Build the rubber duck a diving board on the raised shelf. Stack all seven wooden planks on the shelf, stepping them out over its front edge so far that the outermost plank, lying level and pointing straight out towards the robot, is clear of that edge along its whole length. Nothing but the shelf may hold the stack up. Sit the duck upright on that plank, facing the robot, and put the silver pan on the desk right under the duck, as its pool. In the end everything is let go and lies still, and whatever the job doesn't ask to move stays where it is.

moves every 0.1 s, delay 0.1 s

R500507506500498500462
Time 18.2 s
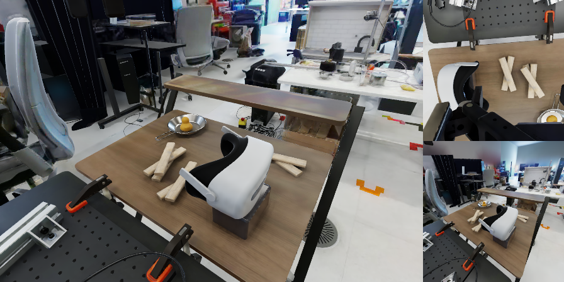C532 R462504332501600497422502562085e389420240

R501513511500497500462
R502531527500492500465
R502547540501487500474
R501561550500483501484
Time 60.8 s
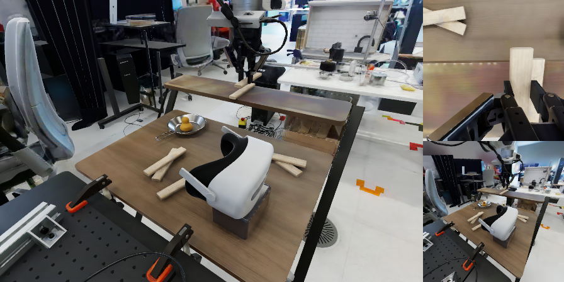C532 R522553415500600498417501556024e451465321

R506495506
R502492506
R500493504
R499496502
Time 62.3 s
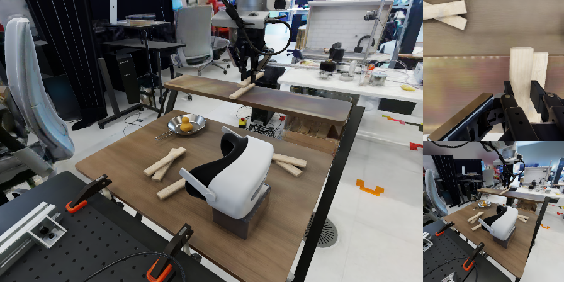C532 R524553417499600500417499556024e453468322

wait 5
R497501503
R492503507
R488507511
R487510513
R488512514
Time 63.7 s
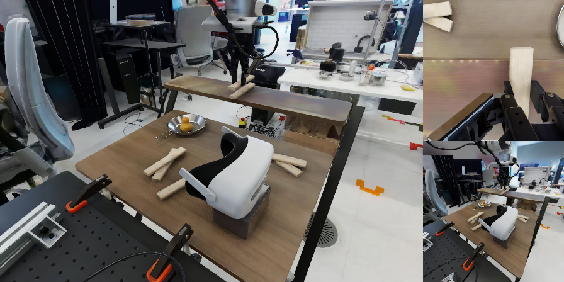C532 R517556420499600499416500555024e451469324

R502513507
R502512507
R502511506
R502510506
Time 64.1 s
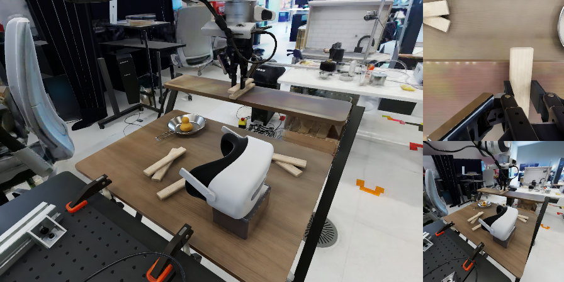C532 R517559421499600499416500555024e451470324

R503508505
R503506505
R503505505
R503504505
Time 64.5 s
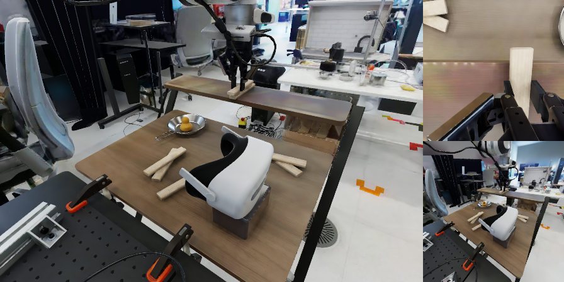C532 R517560421499600499416500555024e451471324

R503504505
R503504505
R503504504
R502503503
R502501503
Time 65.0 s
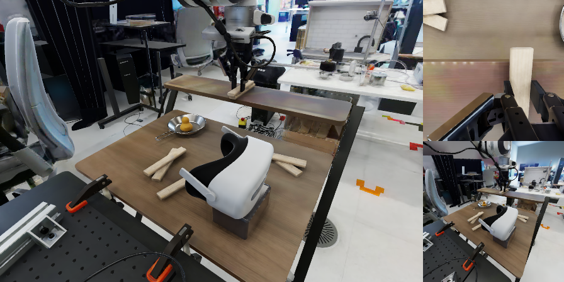C532 R517561422499600499417500556024e451471325

R502499502
R501498502
R501499502
hold
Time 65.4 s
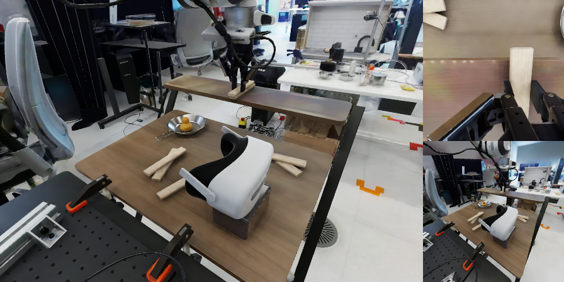C532 R518561422500600500417500556024e451472325

hold
hold
hold
hold
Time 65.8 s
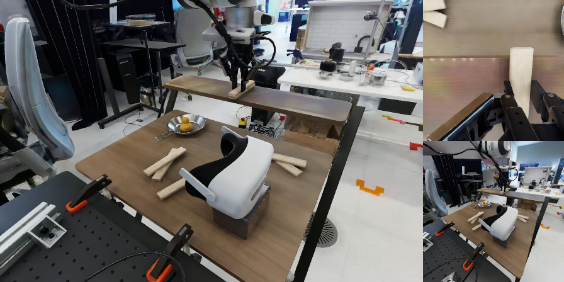C532 R518561423500600500417500556024e451472325

R499499498
R499499498
R499499498
R499499498
R499499498
R499499499
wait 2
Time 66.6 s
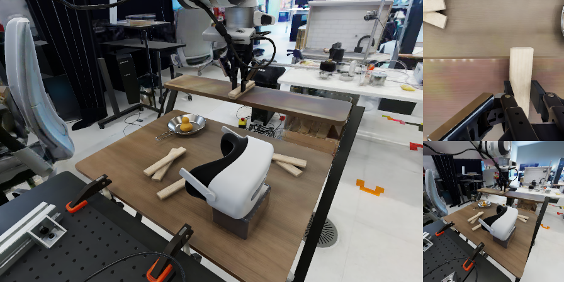C532 R518561422500600500417500556024e451472325

hold
hold
R499499500500500500516
R499499500500500500516
R499499500500500500516
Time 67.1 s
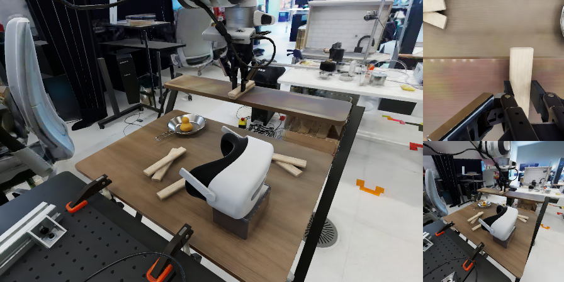C532 R518561422500600500417500556027e451472325

R499499500500500500510
R499500499
R499500499
hold
